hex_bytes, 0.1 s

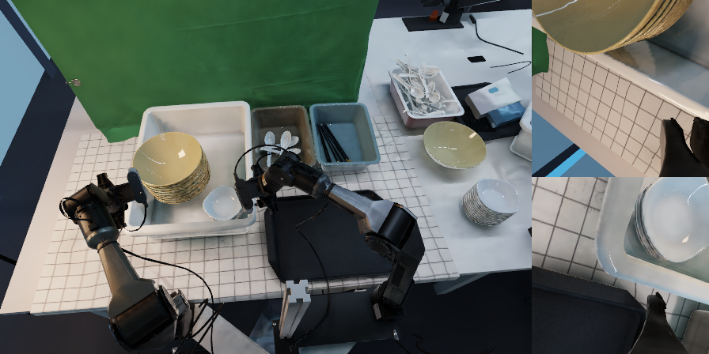R -41 788 432, -34 92 16, -37 -29 88, 39. L -405 736 399, -16 86 49, 34 51 -79, 16. Camera 990, -1 84 54, 100 2 0

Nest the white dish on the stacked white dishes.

7A07D07C28157F5805997800800800800800800D70
